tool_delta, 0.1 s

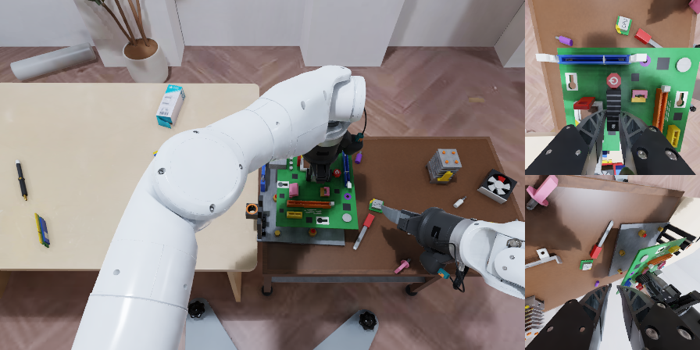R 278 680 319, -44 66 61, -87 -48 -12, 17. L 119 700 425, 1 100 0, -5 0 -100, 18. Camera 814, 0 86 51, 100 0 0

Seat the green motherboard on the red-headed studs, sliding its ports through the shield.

R500500500500500500499 L502499516500500500482
